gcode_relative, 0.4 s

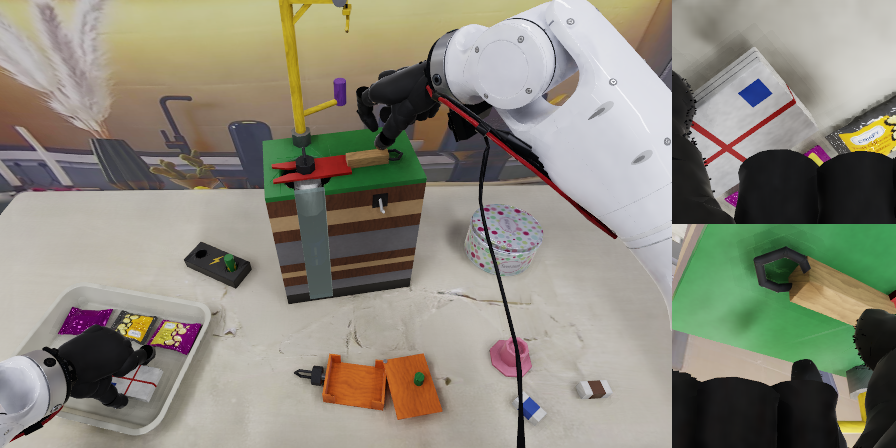R 578 -66 326, -6 42 -90, -99 -15 0, 30, tips -33 -125 207, -19 -154 204, -30 -119 117, -5 -123 123, 0 -119 94. L 351 347 39, -3 -10 -100, 98 -20 -1, 47, tips -17 109 223, -6 163 212, -11 112 130, -3 124 111, 16 121 105. Camera 71 -10 673, 69 2 -72, -2 -100 -4

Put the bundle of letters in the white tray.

T1 G91 G1 X0.0 Y0.0 Z0.0 A0.0 B0.0 C0.0 S31.4
T2 G91 G1 X0.2 Y0.9 Z-17.6 A0.0 B0.0 C0.0 S0.0
